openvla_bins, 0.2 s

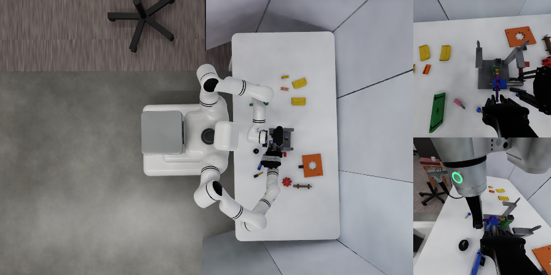R 368 55 1929, 18 -67 72, 98 4 -20, 22. L 328 8 1953, 27 3 96, -2 100 -2, 14. Camera 2007, 0 -3 -100

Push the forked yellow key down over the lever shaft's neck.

128 128 128 128 128 128 92 128 128 128 128 128 128 62
